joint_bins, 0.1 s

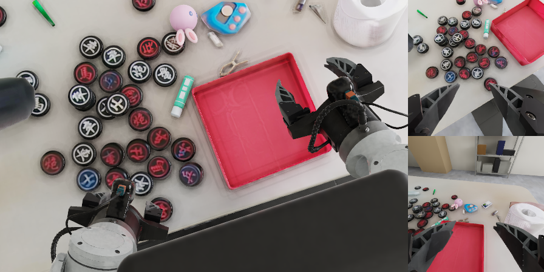R joints -138 -77 87 -109 8 2 -1, 260 -200 184, 82 13 -56, 15 -99 0, 79. L joints 130 -71 -70 -107 7 39 -3, 169 127 99, 37 -16 -92, -50 -86 -6, 59. Camera 86 22 1075, 15 -5 -99, -30 -95 0

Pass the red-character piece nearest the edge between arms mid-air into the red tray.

128 128 128 128 128 128 128 255 123 127 133 132 131 137 127 191
